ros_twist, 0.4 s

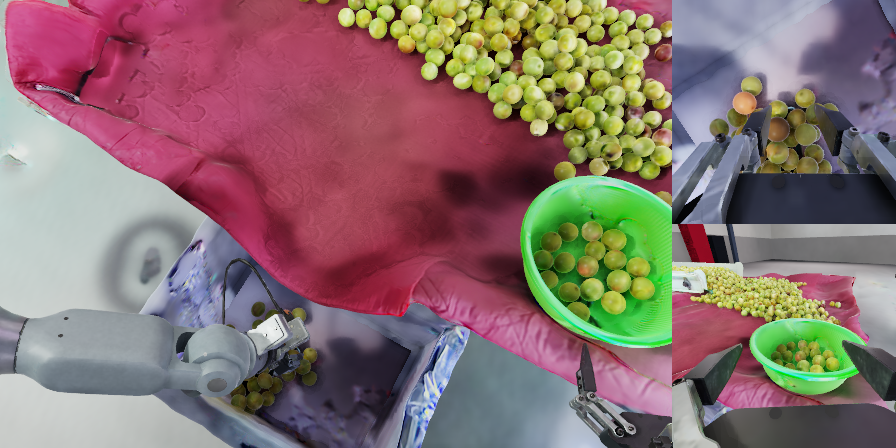R 423 -337 212, 94 24 -26, 26 -97 4, 101. L 316 80 -208, 28 -22 -93, -61 -79 0, 45. Camera 233 -41 831, 32 13 -94, 37 -93 0

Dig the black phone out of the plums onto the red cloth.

right_twist: {linear: {x: 0.000, y: 0.000, z: 0.000}, angular: {x: 0.00, y: 0.00, z: 0.00}}
right_gripper: {position: 0.101}
left_twist: {linear: {x: 0.028, y: -0.016, z: -0.072}, angular: {x: 0.01, y: 0.00, z: 0.03}}
left_gripper: {position: 0.004}
